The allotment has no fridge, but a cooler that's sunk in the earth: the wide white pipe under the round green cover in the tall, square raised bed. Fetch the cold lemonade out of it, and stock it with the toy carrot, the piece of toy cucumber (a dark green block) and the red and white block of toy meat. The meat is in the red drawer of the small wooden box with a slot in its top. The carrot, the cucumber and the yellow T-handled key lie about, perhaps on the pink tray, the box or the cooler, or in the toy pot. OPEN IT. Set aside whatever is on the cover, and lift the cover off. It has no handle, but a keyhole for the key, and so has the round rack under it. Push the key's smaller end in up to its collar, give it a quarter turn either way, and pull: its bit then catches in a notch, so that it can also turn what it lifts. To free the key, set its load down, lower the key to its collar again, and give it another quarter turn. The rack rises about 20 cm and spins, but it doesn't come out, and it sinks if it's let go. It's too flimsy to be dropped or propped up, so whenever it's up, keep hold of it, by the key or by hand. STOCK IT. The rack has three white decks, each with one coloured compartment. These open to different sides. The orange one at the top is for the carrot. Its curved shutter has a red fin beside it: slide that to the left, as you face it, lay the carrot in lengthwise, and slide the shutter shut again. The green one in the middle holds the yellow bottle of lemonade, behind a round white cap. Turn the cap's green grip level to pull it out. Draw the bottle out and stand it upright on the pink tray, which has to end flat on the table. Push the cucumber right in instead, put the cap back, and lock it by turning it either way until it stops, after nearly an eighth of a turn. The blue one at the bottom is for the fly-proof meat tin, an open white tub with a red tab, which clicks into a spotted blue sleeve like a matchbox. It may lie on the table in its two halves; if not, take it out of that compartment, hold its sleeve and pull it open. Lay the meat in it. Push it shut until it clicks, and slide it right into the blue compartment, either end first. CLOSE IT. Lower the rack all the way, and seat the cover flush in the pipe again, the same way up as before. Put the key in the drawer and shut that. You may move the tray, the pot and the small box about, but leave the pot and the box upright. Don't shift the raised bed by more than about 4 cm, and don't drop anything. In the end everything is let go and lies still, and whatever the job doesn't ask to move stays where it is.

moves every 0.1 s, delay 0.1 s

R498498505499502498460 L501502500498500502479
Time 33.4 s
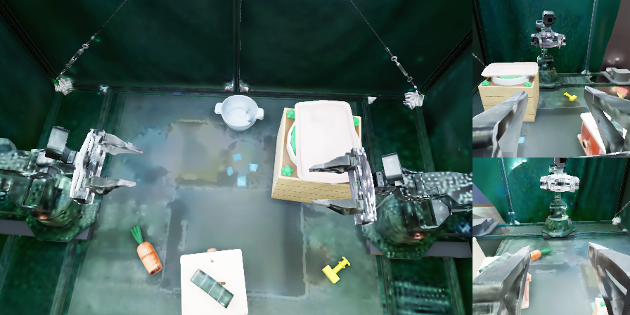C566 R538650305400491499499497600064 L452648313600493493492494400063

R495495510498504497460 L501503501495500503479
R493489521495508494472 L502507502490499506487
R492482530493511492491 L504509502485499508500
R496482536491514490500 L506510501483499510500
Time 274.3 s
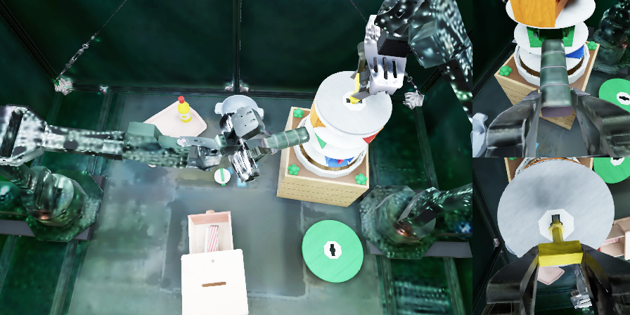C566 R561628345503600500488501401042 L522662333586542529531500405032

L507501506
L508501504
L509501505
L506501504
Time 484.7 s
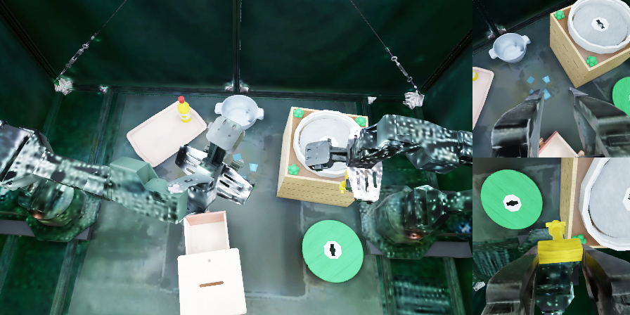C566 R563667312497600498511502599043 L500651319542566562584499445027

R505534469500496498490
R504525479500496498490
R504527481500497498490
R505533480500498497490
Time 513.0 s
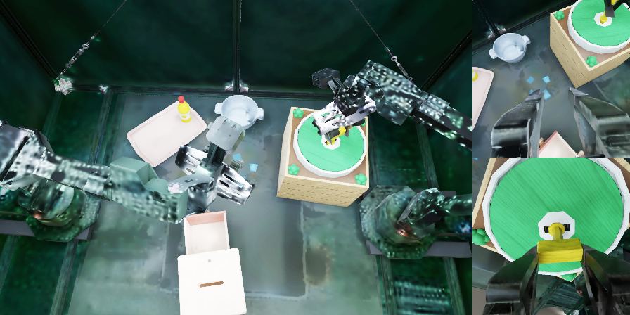C566 R562674344497600500589503545043 L500651319542566562584499445027

R500489500
R499488501
R500487501
R499485501
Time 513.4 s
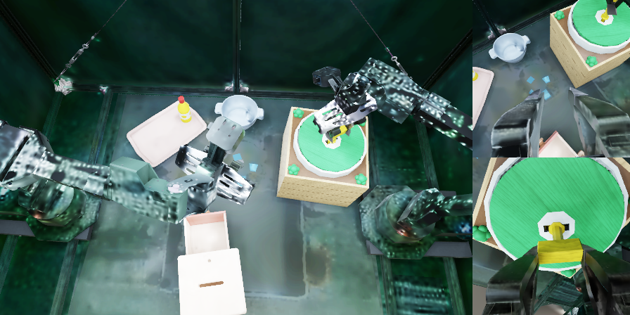C566 R562672344497600500589503545043 L500651319542566562584499445027

R499483501
R499484501
R499485502
R499488502
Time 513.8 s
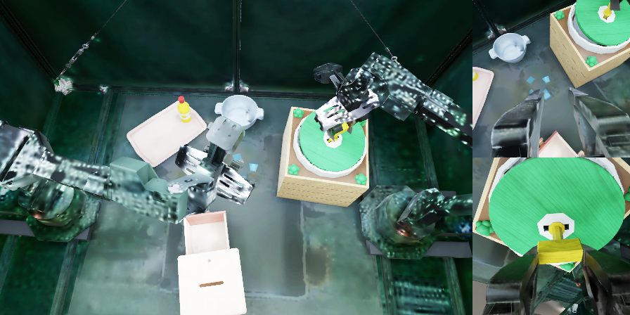C566 R562669344497600499589503545043 L500651319542566562584499445027

R499491503
R499494503
R500494503
R500493503
R500494503
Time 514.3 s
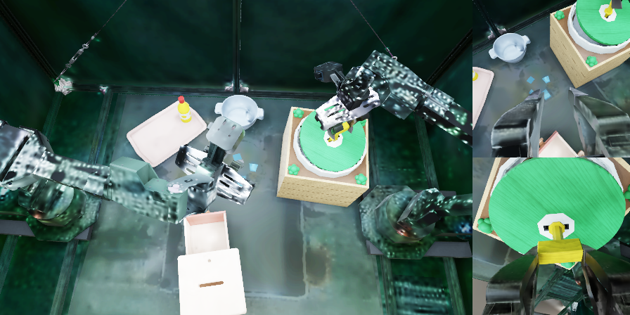C566 R562668343497600498589503545043 L500651319542566562584499445027

R500495503
R500496504
R501497504
R501498504
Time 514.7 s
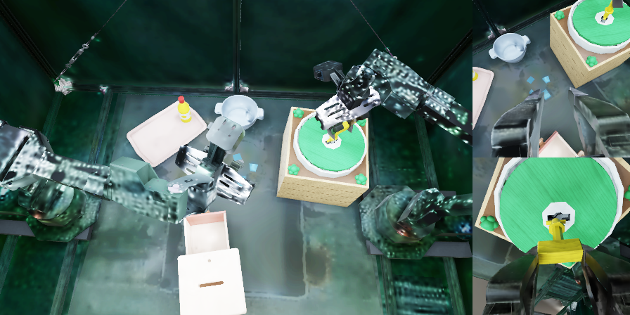C566 R562666343496600499589504546043 L500651319542566562584499445027

R502499503
R501499502
R501500502
hold
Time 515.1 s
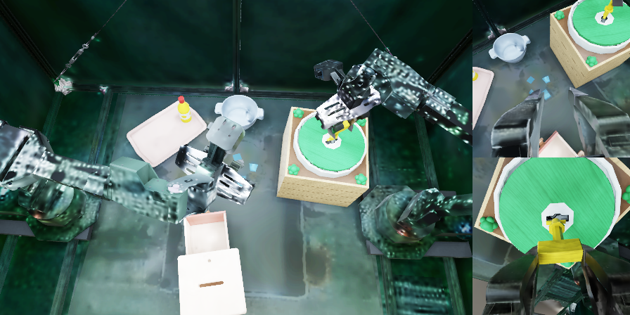C566 R562666344496600500589503546043 L500651319542566562584499445027

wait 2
R501500496
R502501492
R503502483
R504505474
R505506468
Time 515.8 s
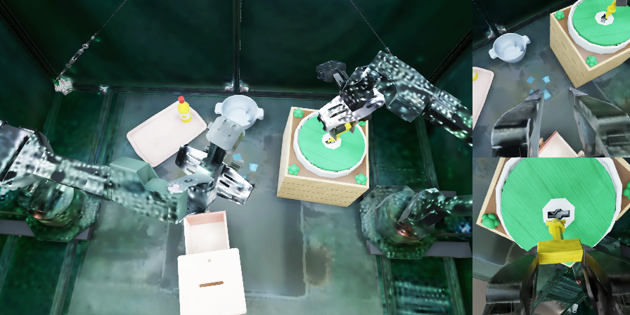C566 R562665341495600501589504546043 L500651319542566562584499445027

R505507466
R505509470
R505510474
R505513483499499497490
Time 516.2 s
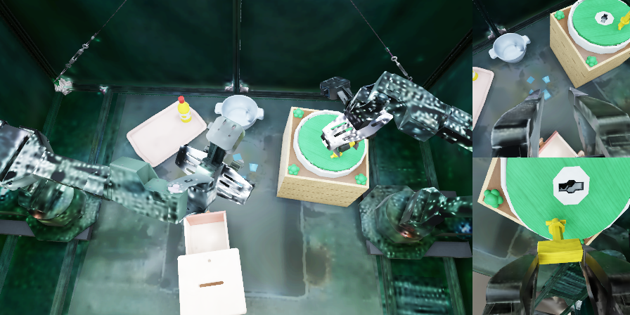C566 R563666331495600501589504546043 L500651319542566562584499445027

R503514490
R503516495
R503515497
R502515498
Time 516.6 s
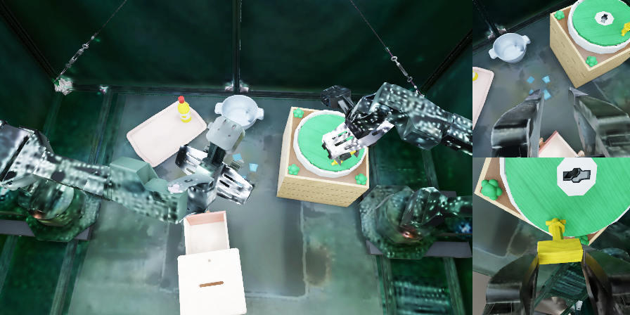C566 R563668328494600502588504547043 L500651319542566562584499445027

R502516498498501497490
R501516498498500496490
R501515498498500496490
R502515498497501495490
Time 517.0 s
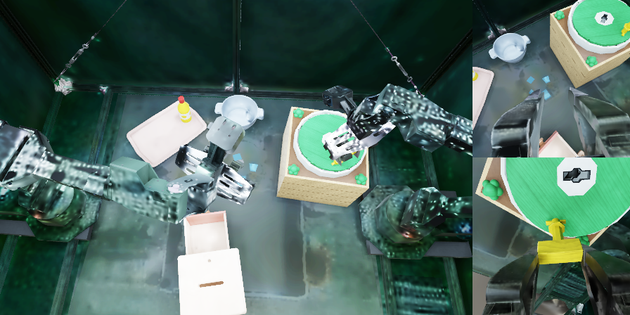C566 R564668328493600502588505547043 L500651319542566562584499445027

R501515498498500496490
R501515498498500496490
R501515498497500495490
R501512498497500495490
R501509498498501495490
R501503500498501495490
R500496502498500496490
R500495509498500497490
R498495516
R498498514
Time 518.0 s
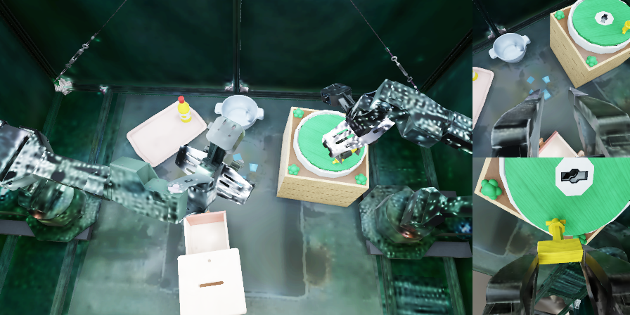C566 R564666329495600501588504547043 L500651319542566562584499445027

R498500512
R497502512
R497503512
R497503511
